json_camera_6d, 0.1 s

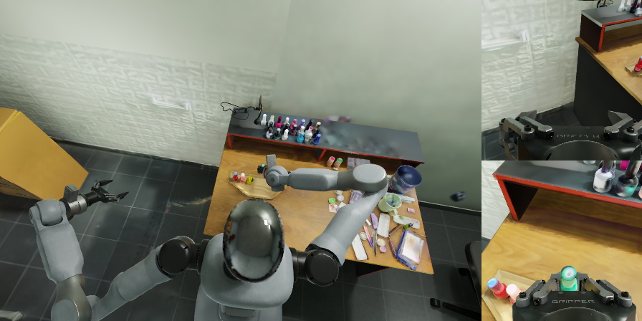R 117 30 1350, -11 -14 98, 99 -10 9, 21. L -542 115 1134, 44 -26 86, 83 48 -28, 102. Camera 1321, 2 -52 -85
{"right": {"position": [0.117, 0.030, 1.350], "rotation": [-0.090, -0.984, -0.151, 0.990, -0.105, 0.094], "gripper": 0.021}, "left": {"position": [-0.542, 0.115, 1.134], "rotation": [0.345, -0.837, -0.424, 0.830, 0.483, -0.279], "gripper": 0.102}}

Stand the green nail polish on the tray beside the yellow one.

{"right": {"position": [0.103, 0.080, 1.384], "rotation": [-0.104, -0.984, -0.143, 0.987, -0.120, 0.104], "gripper": 0.000}, "left": {"position": [-0.542, 0.115, 1.134], "rotation": [0.345, -0.837, -0.424, 0.830, 0.483, -0.279], "gripper": 0.102}}
